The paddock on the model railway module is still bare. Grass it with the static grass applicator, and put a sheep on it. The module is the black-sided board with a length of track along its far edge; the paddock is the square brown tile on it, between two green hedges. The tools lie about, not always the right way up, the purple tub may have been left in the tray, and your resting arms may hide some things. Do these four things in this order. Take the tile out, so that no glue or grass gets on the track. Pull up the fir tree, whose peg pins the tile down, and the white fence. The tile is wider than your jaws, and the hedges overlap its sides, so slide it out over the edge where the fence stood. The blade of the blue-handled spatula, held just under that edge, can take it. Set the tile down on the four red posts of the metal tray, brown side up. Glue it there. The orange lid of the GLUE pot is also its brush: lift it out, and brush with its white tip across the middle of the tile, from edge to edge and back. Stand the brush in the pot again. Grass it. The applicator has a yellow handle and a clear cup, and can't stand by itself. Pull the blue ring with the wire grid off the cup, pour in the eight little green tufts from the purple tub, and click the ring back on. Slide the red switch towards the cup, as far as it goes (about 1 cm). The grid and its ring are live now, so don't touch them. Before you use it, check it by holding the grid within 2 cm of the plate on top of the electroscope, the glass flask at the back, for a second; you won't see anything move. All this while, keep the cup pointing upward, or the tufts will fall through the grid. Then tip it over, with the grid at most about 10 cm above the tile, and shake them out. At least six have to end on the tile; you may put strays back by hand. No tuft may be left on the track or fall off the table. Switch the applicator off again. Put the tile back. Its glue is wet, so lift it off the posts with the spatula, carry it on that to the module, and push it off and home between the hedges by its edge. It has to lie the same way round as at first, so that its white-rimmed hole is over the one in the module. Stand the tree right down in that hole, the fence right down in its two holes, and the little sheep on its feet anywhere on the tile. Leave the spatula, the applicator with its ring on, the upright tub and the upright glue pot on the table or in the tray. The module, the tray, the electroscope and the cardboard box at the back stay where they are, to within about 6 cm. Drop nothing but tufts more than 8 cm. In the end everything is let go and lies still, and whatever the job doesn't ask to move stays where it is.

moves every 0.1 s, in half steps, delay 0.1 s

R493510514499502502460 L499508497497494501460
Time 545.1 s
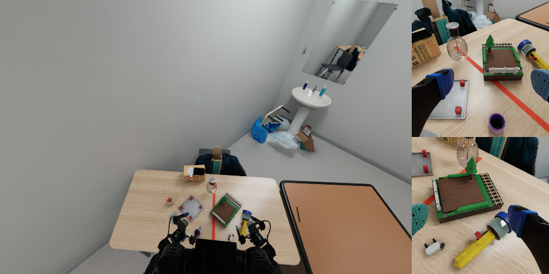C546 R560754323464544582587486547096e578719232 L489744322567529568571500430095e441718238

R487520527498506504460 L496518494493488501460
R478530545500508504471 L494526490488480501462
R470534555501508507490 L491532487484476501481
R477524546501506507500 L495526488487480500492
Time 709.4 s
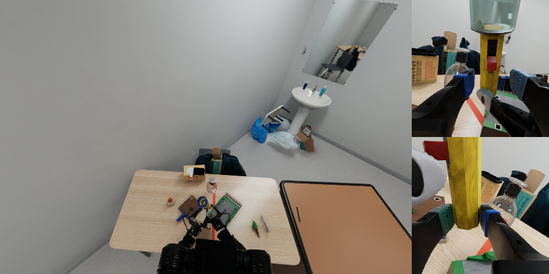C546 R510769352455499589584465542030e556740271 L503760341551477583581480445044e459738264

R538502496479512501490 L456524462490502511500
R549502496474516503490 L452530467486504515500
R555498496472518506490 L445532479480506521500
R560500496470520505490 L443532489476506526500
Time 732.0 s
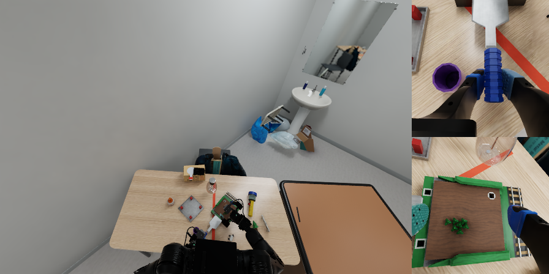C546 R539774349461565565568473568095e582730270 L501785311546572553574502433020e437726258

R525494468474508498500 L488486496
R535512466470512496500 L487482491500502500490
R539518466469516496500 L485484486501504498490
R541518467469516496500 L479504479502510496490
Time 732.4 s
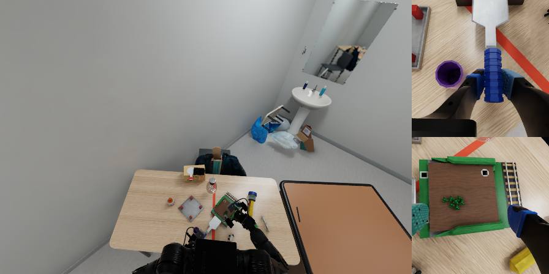C546 R549774345471578556575482563095e585728268 L499783309546572552574502432020e435724258

R544518471470516494500 L473526473502514496490
R545518473470516494500 L470548479503512499490
R541518471469516496500 L478552487504510500490
R544516475470516496500 L489546495
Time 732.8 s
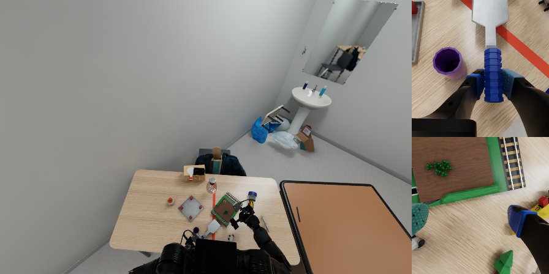C546 R560778339484590541583491555095e587726268 L495790305552570549568502427020e433722258

R544516475470516496500 L502534501
R544518475470518494500 L506518505
R544516475470516494500 L507510504
R538516477470516496500 L505504503
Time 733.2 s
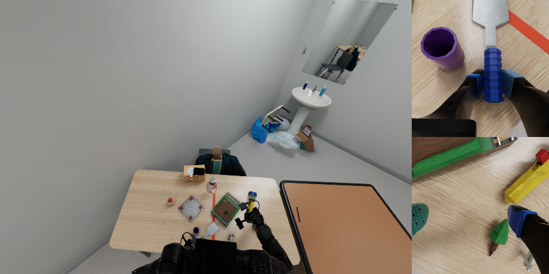C546 R571781334494597522590496543095e588725270 L494795305552570549568502426020e435724258

R538518477470516496500 L505500503
R536520478470514496500
R532518480474512498500
R516514486482506500500
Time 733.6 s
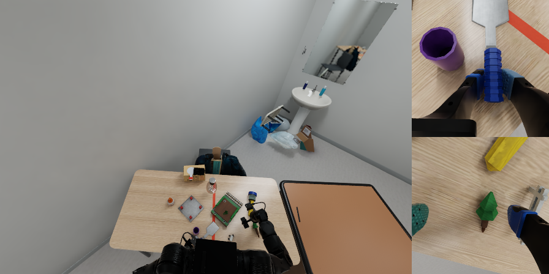C546 R582784330501600503595498530095e588724274 L495795305552569550568502426020e436725258

R509514487485502499500
R506514487486502502500
R506512487486502502500
R503510490488500501500
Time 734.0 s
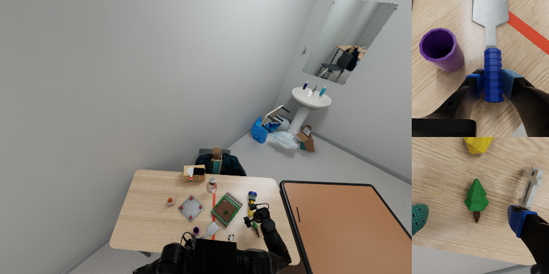C546 R587785328503600493597499524095e588724276 L495795305552569550567502426020e436725258

R496508494493498501500
R496508494495496502500
R499510493493496501500
R500510491493498501500
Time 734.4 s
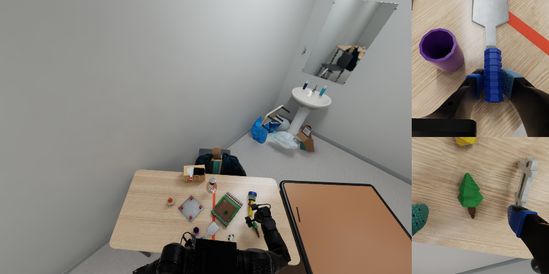C546 R589786327504599488598498521095e588724278 L495795305552569550567502426020e436725258

R498508495493498501500
R494508495495496502500
R489506499498494504500
R486506497498492504500
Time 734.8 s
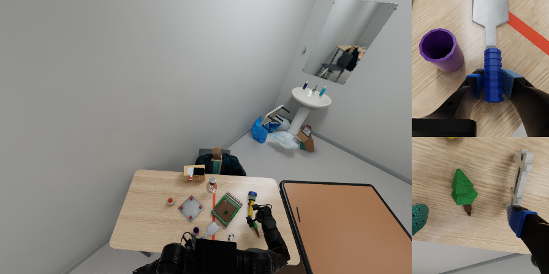C546 R591786326505599486598498519095e587724279 L495795305552569550567502426020e436725258

R486506497498494504500
R486506497500494504500
R487506498500494504500
R490506497499494502500
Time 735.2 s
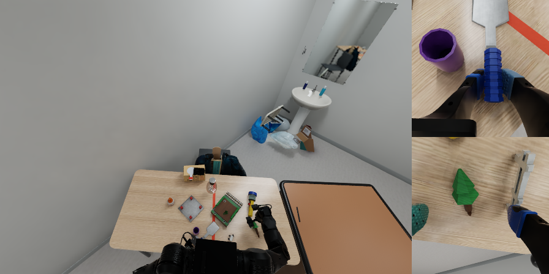C546 R590786326505599485598498521095e587724279 L495795305552569550567502426020e436725258

R492504498
R496502500
hold
hold
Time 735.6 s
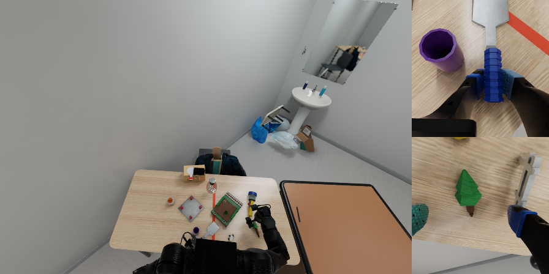C546 R589787326504599485598499522095e587724279 L495795305552569550567502426020e436725258

R499504497500500500460
R500508496500500500460
R497520492499500502472
R495530488497500501491
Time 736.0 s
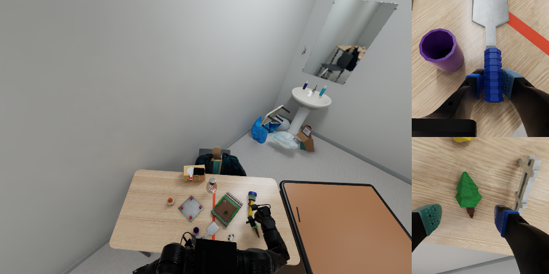C546 R589788327503599487597500522056e587724279 L495795305552569550567502426020e436725258

R498534486
R497530487
R499526488
R498522490
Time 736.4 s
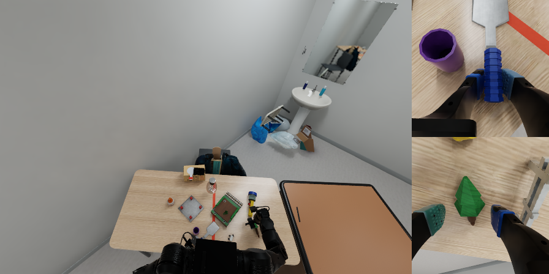C546 R588793325504599486598500522055e585726279 L495795305552569550567502426020e436725258

R500520491
R501518494
R502518496500498500500
R500516500
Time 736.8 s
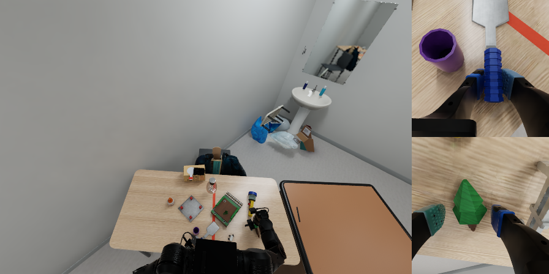C546 R588797324504599486597500523055e584726280 L495795305552569550567502426020e436725258

R500510500
R501504498
hold
hold
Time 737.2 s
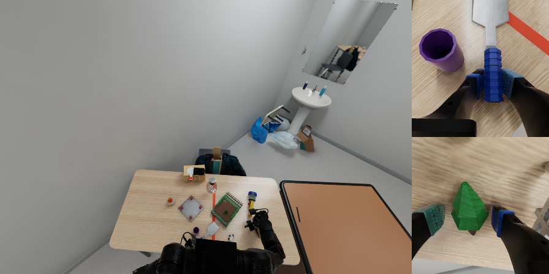C546 R588798323503599485597500523055e584727280 L495795305552569550567502426020e436725258

hold
R502500501501500498460
R502500501501500498460
R500500500500500500460
R500500500500500500464
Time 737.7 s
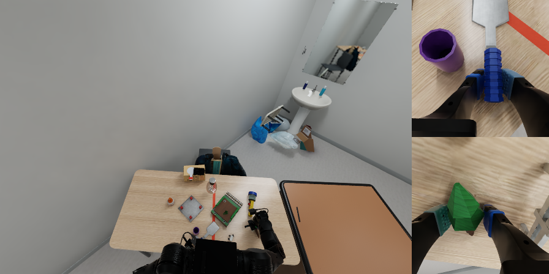C546 R588798324504599486597500523037e584727280 L495795305552569550567502426020e436725258

R500500500500502500464
R500500500500502500464
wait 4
L500500500500500500522
L500500500500500500522
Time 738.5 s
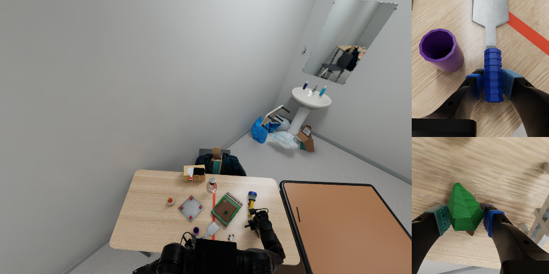C546 R588798324504599486597500523037e584727280 L495795305553569550567502426021e436725258

L500500500500500500519
hold
hold
hold
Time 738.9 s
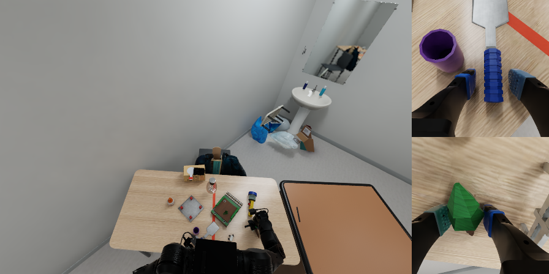C546 R588798324504599486597500523037e584727279 L495795305553569550567502426041e435724258

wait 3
R502488496 L487490494
R504474496500502500490 L478480487500498500500
R498456504 L469470478
R498448504504500500490 L463466470
R485446517513498504490 L468468470
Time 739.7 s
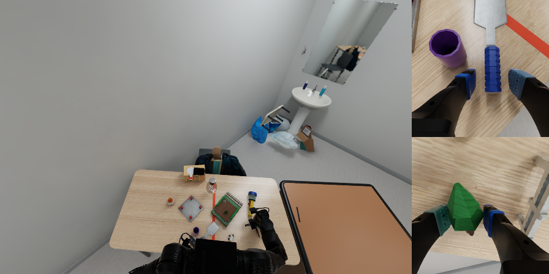C546 R587791324503599487598500522037e586725278 L492789302553568551568502426041e432720257

R477448524520498505490 L471474472
R462454535530498508490 L482486482
R454460542536498509490 L491496491
R470478525521498506490 L496500498
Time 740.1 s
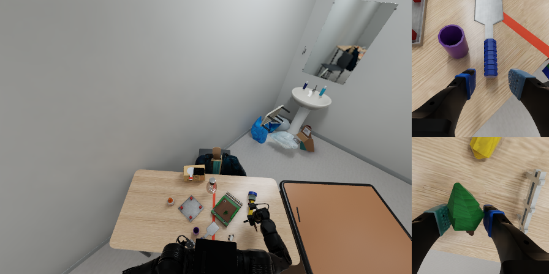C546 R581782331498600506598501522037e588724274 L489786299553569550567502426041e428715257

R468480524521498506490 L496500500
R457474537530498508490 L496500500
R463478529523496507490 L496500500
R463478529523498507490
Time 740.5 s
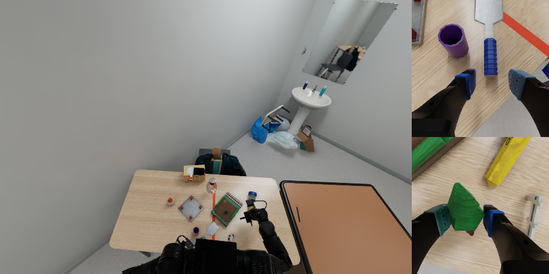C546 R574778337493598521597501523037e588725272 L488786299553569550567502426041e428715257

R456472538531498509490
R464476527523498507490
R465480525523498507490
R457476537531498509490
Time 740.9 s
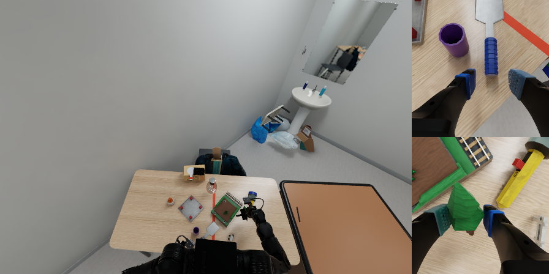C546 R569774344490592538597501523037e586727271 L488786299553569550567502426041e428715257

R443480543537498512490
R444490541535498511490
R442496540535498511490
R442500540535496511490
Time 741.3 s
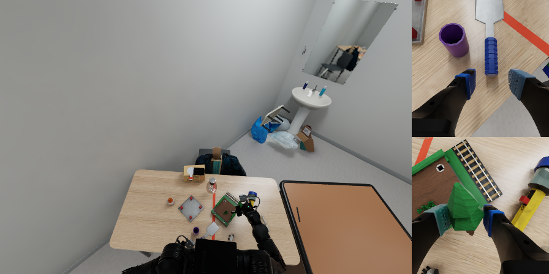C546 R559770352484579559597502525037e582730270 L488786299553569550567502426041e428715257

R441498542537496512490
R442496545537496512490
R461498525521496508490
R465500521517496506490
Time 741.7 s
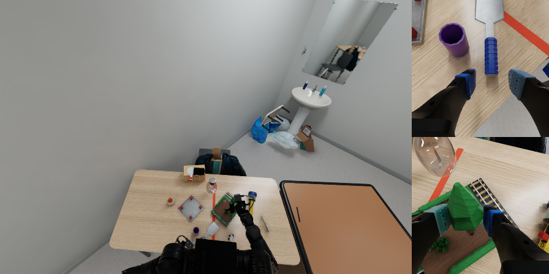C546 R548770361477562575596504526037e575734271 L488786299553569550567502426041e428715257

R464492531525498508490
R461496529522498509490
R467504521517496506490
R474504521514496503490
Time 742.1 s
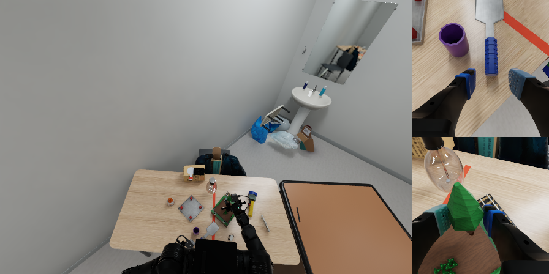C546 R544769366475549583596504527037e571736273 L488786299553569550567502426041e428715257

R479506516512498504490
R479502514512498504490
R484502510508498502490
R487504507
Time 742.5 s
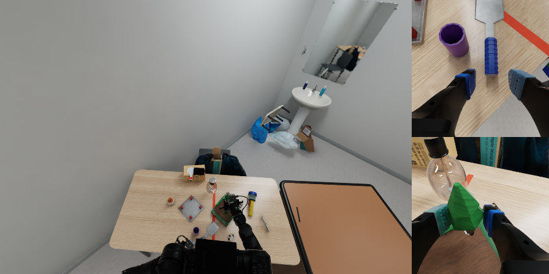C546 R541771368474542587596503527037e568737275 L488786299553569550567502426041e428715257

R487504507505496503490
R487506507505496503490
R488508505504498500490
R491502504
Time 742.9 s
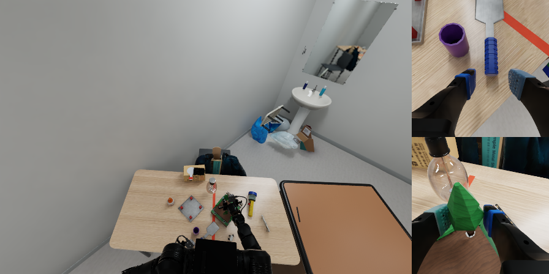C546 R539773370473540588596503528037e566737276 L488786299553569550567502426041e428715257

R495498502
R496494503
R496494503
R496494503
R496494503
R497496501
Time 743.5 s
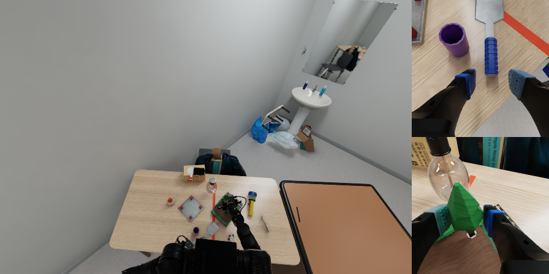C546 R539773370473539588596503528037e565737277 L488786299553569550567502426041e428715257

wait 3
R497502505504498502490
R496506509505496503490
R497510510
R497508505
